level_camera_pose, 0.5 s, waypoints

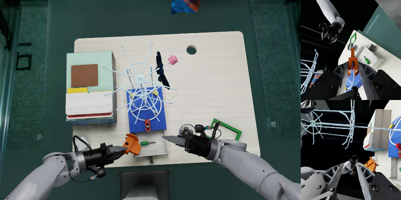R 54 936 89, -97 -9 22, -6 99 14, 32. L -98 1020 54, 90 34 28, -18 86 -48, 22. Camera 1163, 0 97 23, 100 0 0
R514734272403491522494599514032 L476755264590534528482586452022

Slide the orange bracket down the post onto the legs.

R511740268402495517496600507032 L477754263591530530484590459000
